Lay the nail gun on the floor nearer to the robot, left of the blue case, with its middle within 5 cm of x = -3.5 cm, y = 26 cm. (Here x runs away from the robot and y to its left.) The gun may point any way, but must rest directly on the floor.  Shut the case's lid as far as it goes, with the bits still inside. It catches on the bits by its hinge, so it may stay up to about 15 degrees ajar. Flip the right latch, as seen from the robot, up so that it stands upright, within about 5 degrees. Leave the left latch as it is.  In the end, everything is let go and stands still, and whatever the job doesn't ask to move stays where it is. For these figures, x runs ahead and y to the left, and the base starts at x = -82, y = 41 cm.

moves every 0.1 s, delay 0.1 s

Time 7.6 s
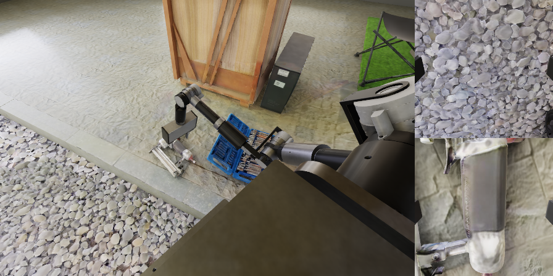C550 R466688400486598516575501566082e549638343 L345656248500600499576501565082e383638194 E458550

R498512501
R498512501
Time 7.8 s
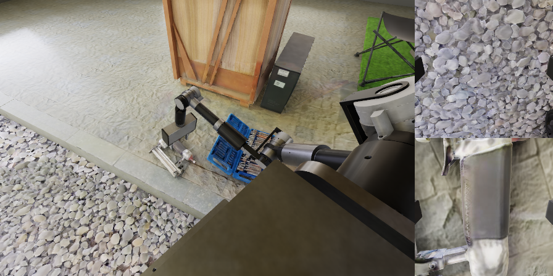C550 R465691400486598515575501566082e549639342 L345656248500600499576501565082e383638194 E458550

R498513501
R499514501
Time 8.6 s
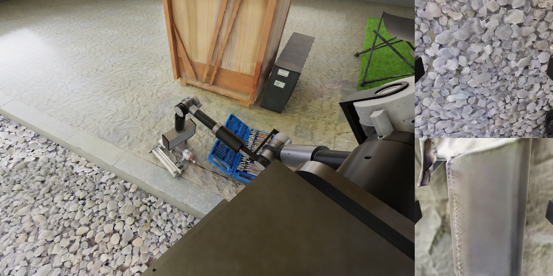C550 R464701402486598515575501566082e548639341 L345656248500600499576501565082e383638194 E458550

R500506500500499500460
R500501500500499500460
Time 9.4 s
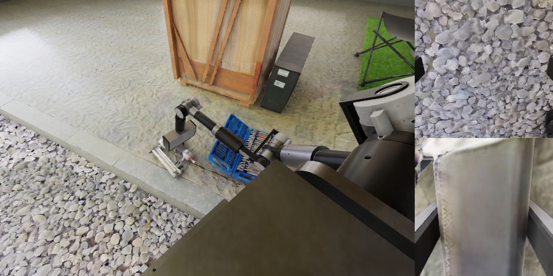C550 R464704402486598515575500566044e548639341 L345656248500600499576501565082e383638194 E458550

R500488500
R499488500
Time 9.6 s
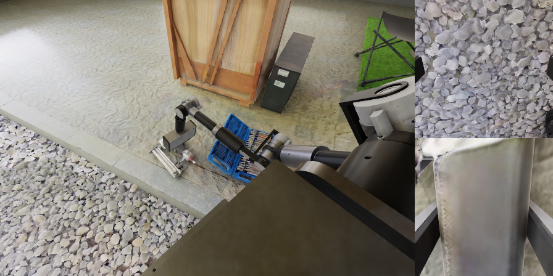C550 R465703401487598515575500566044e548639341 L345656248500600499576501565082e383638194 E458550

R499488501
R499486501
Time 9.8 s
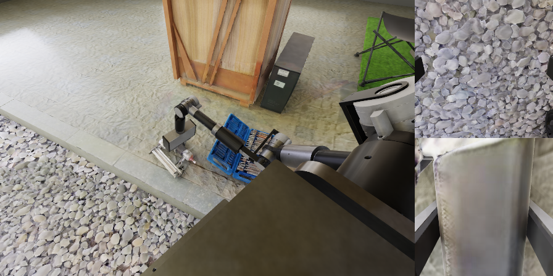C550 R465701400487598514574500567044e548639341 L345656248500600499576501565082e383638194 E458550

R499488501
R499488501
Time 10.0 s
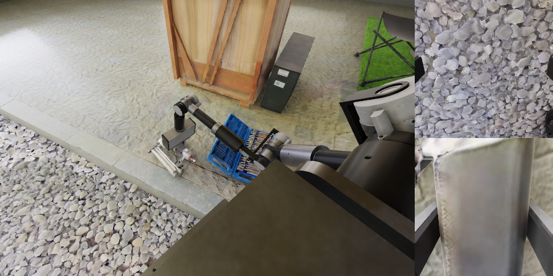C550 R464699400487598514574500567044e548639341 L345656248500600499576501565082e383638194 E458550

R500486501
R499487501
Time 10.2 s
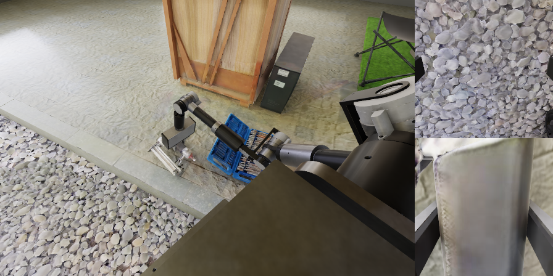C550 R465697400487598514574500567044e548638342 L345656248500600499576501565082e383638194 E458550

R499493501
R499498501
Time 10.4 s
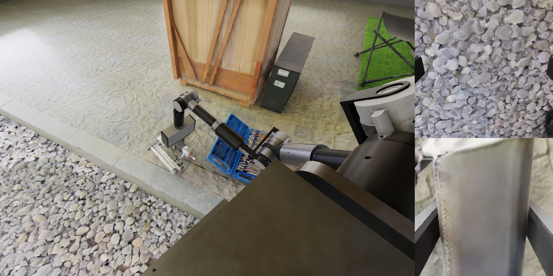C550 R464694400487598514574500567044e547638342 L345656248500600499576501565082e383638194 E458550

hold
hold
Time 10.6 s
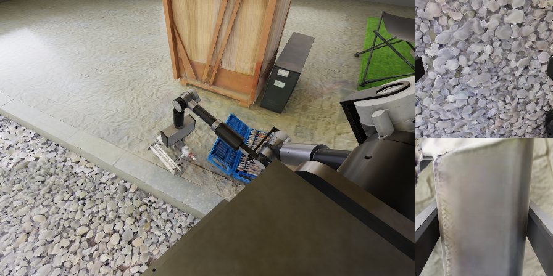C550 R464694400487598514574500567044e548638342 L345656248500600499576501565082e383638194 E458550

R502499495
R505499490
R507501488
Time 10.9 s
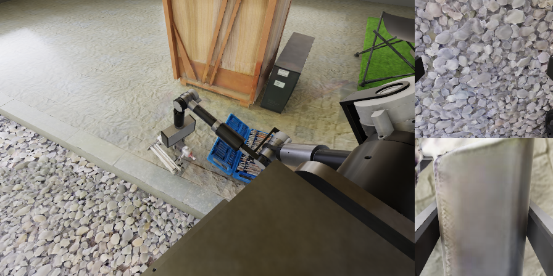C550 R465694399487598514574500567044e548639342 L345656248500600499576501565082e383638194 E458550

R506501489
R506500489
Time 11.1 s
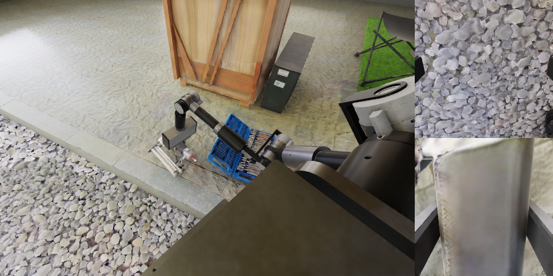C550 R466694397487598514574500567044e550640341 L345656248500600499576501565082e383638194 E458550

R506500488
R506501488
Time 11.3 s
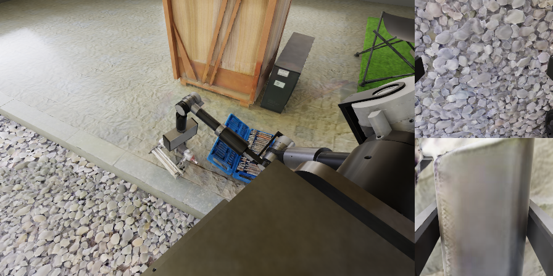C550 R468694394487598514574500567044e552641339 L345656248500600499576501565082e383638194 E458550

R506501489
R506500489
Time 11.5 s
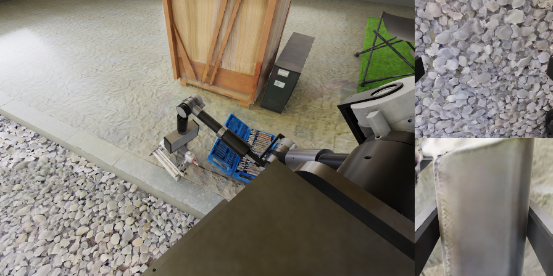C550 R469694392487598514574500567044e553642338 L345656248500600499576501565082e383638194 E458550

R506500488
R506500487
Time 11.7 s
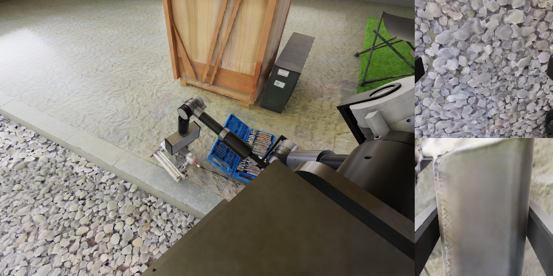C550 R470694389487598514574500567044e555643336 L345656248500600499576501565082e383638194 E458550

R506500489
R506501490
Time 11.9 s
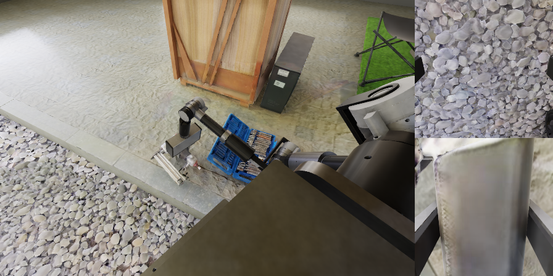C550 R471694387487598514574500567044e556644335 L345656248500600499576501565082e383638194 E458550

R506501489
R507501487
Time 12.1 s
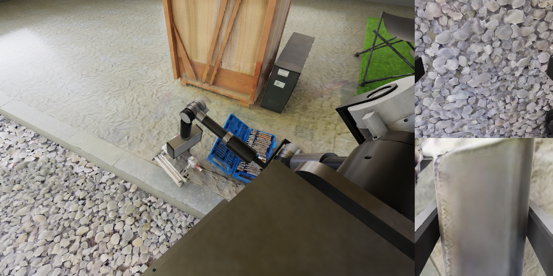C550 R473694385487598514574500567044e558645334 L345656248500600499576501565082e383638194 E458550

R505501490
R505502491
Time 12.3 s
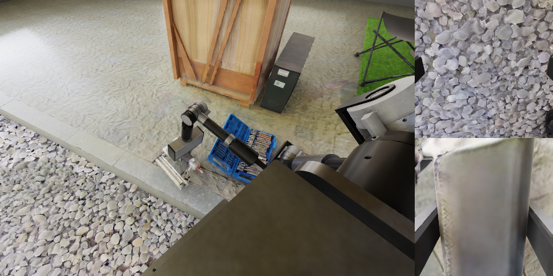C550 R474694382487598514574500567044e559646332 L345656248500600499576501565082e383638194 E458550

R506503489
R505503490
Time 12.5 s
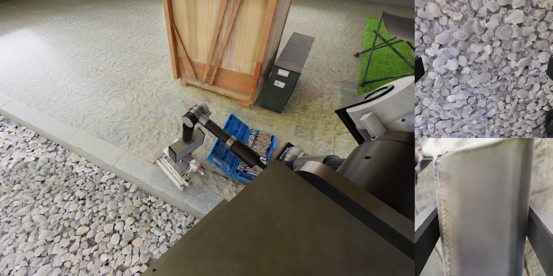C550 R475694380487598514574500567044e561646331 L345656248500600499576501565082e383638194 E458550

R504507493
R503511494
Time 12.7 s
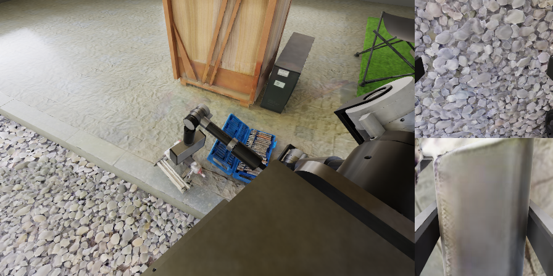C550 R476695378487598514574500567044e562647329 L345656248500600499576501565082e383638194 E458550

R503512494
R502512497
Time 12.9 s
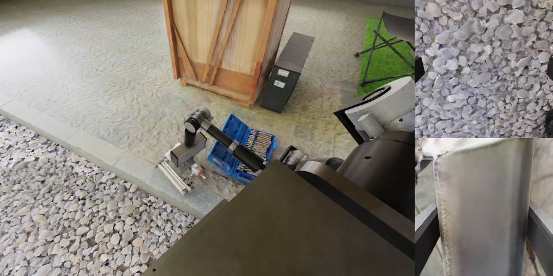C550 R477698377487598515574500567044e563648328 L345656248500600499576501565082e383638194 E458550

R501513499
R500512500
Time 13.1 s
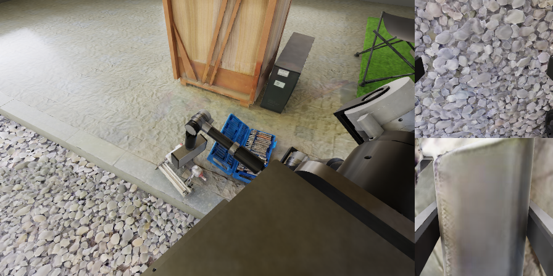C550 R477700377487598515574500567044e564648327 L345656248500600499576501565082e383638194 E458550

R500510500
R500509500
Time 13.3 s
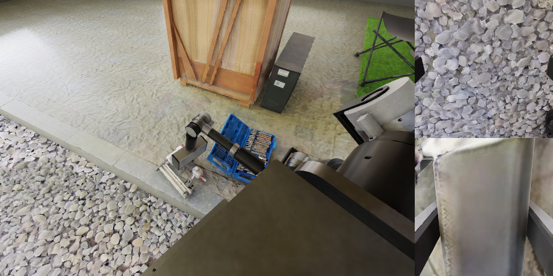C550 R477703377487598515574500567044e565648327 L345656248500600499576501565082e383638194 E458550

R500505500
hold
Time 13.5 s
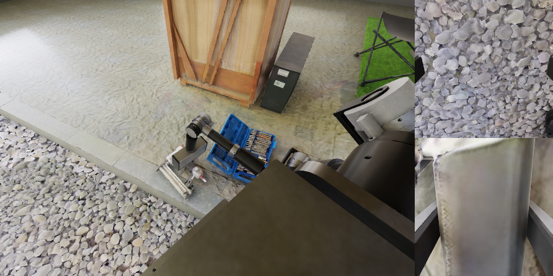C550 R477704377487598515574500567045e565648327 L345656248500600499576501565082e383638194 E458550

R501501499500500500522
R501501500500500500522
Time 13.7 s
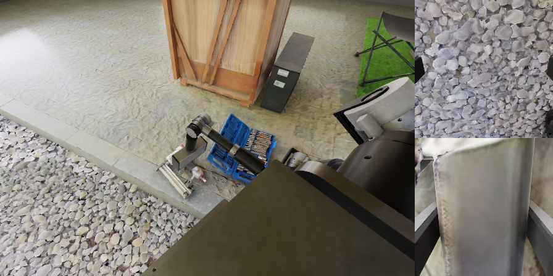C550 R477704377486598515574500567047e565648327 L345656248500600499576501565082e383638194 E458550

R500501500500500500515
hold
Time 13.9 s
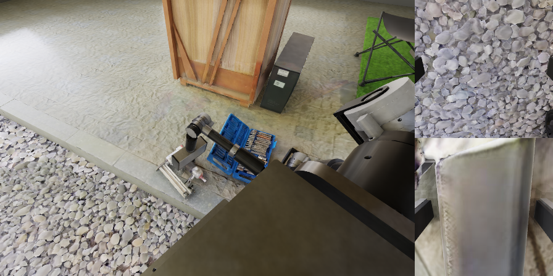C550 R477703377486598515574500567066e565648327 L345656248500600499576501565082e383638194 E458550

hold
hold
R501494499500500500513
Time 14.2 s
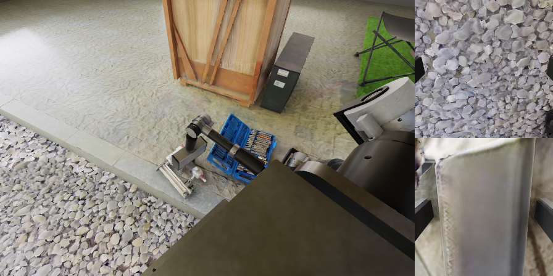C550 R477703377486598515574500567066e565648327 L345656248500600499576501565082e383638194 E458550

R502488498500500500513
R502486498
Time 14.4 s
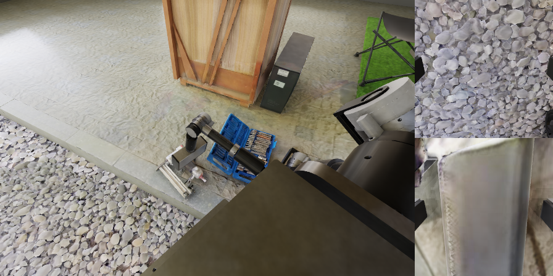C550 R477702377486598515574500567077e565648327 L345656248500600499576501565082e383638194 E458550

R501486498
R501491499
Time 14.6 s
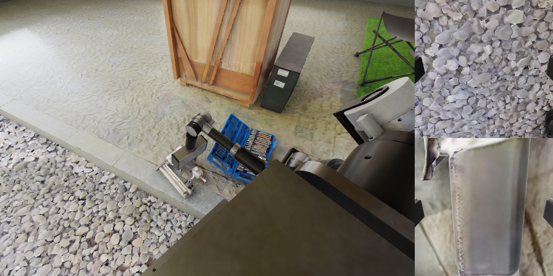C550 R477699376486598515574500567079e565648327 L345656248500600499576501565082e383638194 E458550

R501491499
R502488499
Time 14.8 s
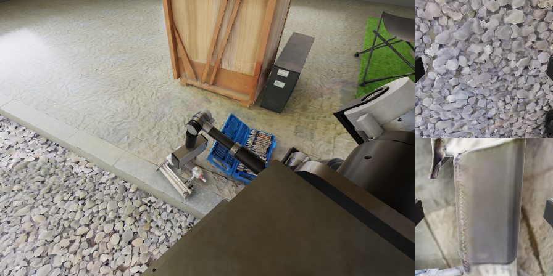C550 R477698376486598515574500567079e565648327 L345656248500600499576501565082e383638194 E458550

R501486499
R501486498
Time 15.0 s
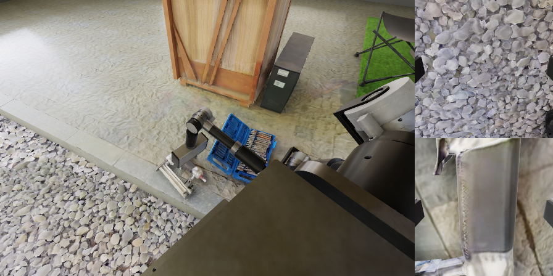C550 R478695375486598515574500567079e565648327 L345656248500600499576501565082e383638194 E458550

R501491499
R501491499
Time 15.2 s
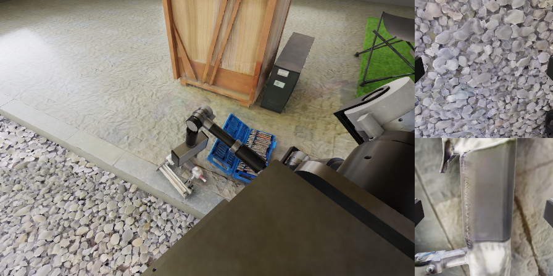C550 R478692375486598515574500567079e564648328 L345656248500600499576501565082e383638194 E458550

R502488498
R502486498
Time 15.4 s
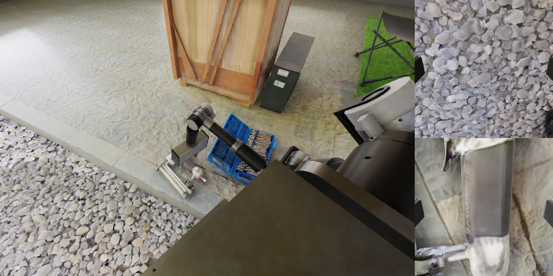C550 R478690374486598515574500567079e564648328 L345656248500600499576501565082e383638194 E458550

R502486499
R501491500
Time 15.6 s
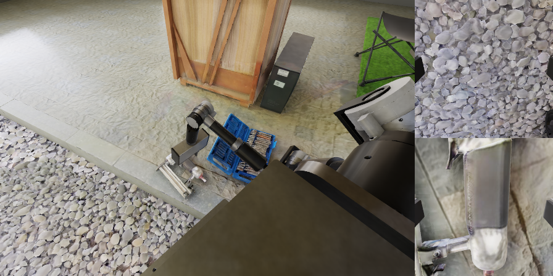C550 R479687374486598515574500567079e564647329 L345656248500600499576501565082e383638194 E458550

R501491499
R501488498
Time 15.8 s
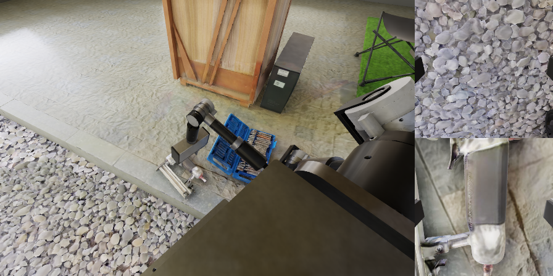C550 R479685374486598515574500567079e564647329 L345656248500600499576501565082e383638194 E458550

R501486498
R502486498
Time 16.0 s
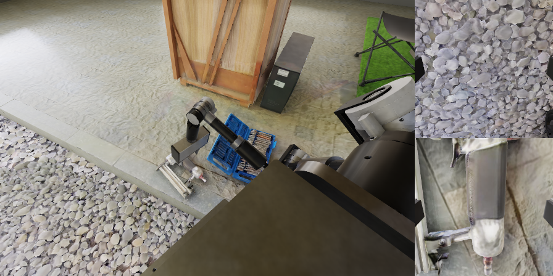C550 R479682373486598515574500567079e563647330 L345656248500600499576501565082e383638194 E458550

R501491499
R500497500
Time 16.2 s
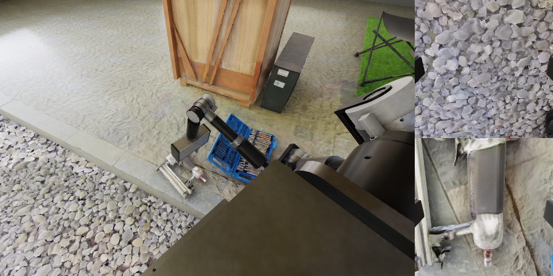C550 R480680373486598515574500567079e563647330 L345656248500600499576501565082e383638194 E458550

hold
hold
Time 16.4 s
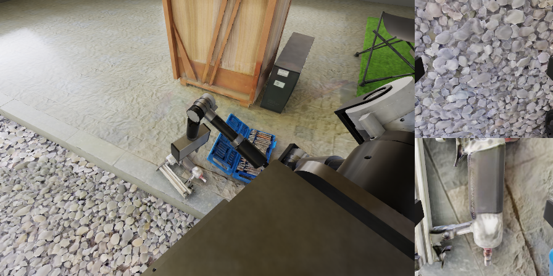C550 R480679373486598515574500567079e563647331 L345656248500600499576501565082e383638194 E458550

hold
R505500507500504498500e497498504
R518500522498514493500e492494512
R533497538497526488500e485489522
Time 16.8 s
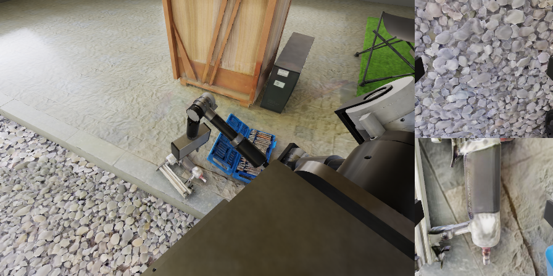C550 R482679375490598515578499563079e562646332 L345656248500600499576501565082e383638194 E458550

R545490547496536485500e481483529
R552481546495542483500e478478534
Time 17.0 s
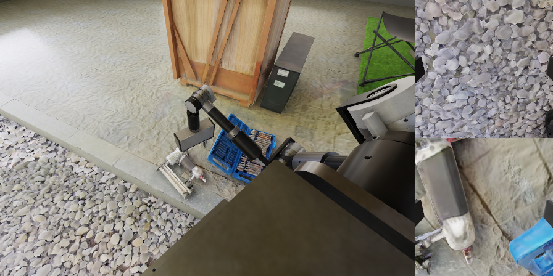C550 R490678384503599513590491544079e558643337 L345656248500600499576501565082e383638194 E458550

R552474538495545482500e478475535
R547468527495544483500e479473534
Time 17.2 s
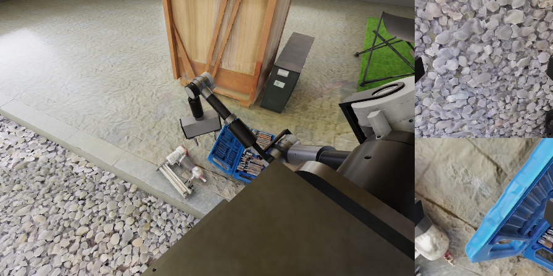C550 R502674393520598505597479513079e554638344 L345656248500600499576501565082e383638194 E458550

R537466517496539485500e482474529
R526471509497530488500e487479523
